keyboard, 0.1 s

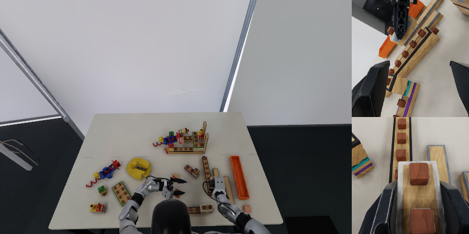R 210 940 375, -4 51 86, 100 0 5, 31. L 42 922 336, 98 20 2, -15 79 -60, 58. Camera 1015, 0 74 67, 100 0 0

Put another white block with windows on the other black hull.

R> a3 f3 s1 x13
